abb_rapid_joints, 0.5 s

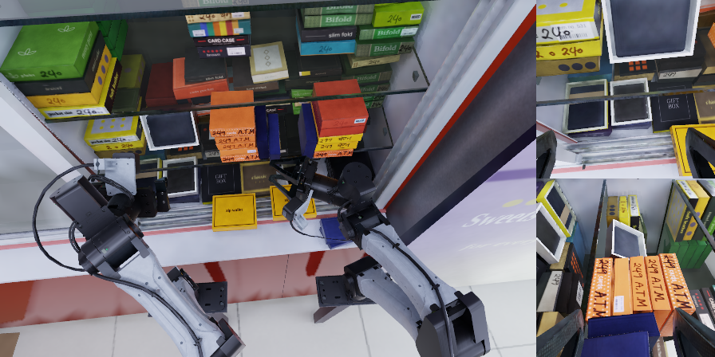R joints 21 47 26 23 -45 -90, 221 -18 283, 40 92 2, -1 -1 100, 66. L joints 41 40 67 -66 34 26, 194 277 314, 85 1 -53, 0 -100 -2, 97. Camera -147 15 896, 50 -2 -87, -5 -100 -1
T_ROB_R: MoveAbsJ [21.0,47.1,25.9,22.7,-45.4,-89.5], vmax, fine, tool0;
T_ROB_R: g_MoveTo 65.7;
T_ROB_L: MoveAbsJ [41.4,40.5,66.6,-66.0,33.6,26.2], vmax, fine, tool0;
T_ROB_L: g_MoveTo 96.9;

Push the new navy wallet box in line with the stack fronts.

T_ROB_R: MoveAbsJ [19.8,53.4,28.3,25.6,-40.9,-89.8], vmax, fine, tool0;
T_ROB_R: g_MoveTo 43.7;
T_ROB_L: g_MoveTo 98.0;
